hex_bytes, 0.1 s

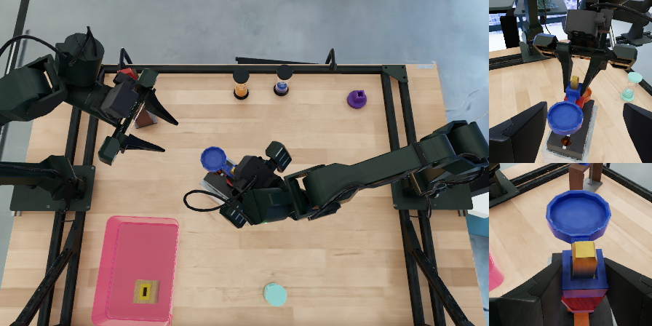R -24 720 208, -65 59 48, 60 0 80, 26. L -153 608 253, 85 41 -33, -36 0 -93, 55. Camera 932, -1 95 31, 100 1 0

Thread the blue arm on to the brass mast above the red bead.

8008008008008008008268008008008008008004E6
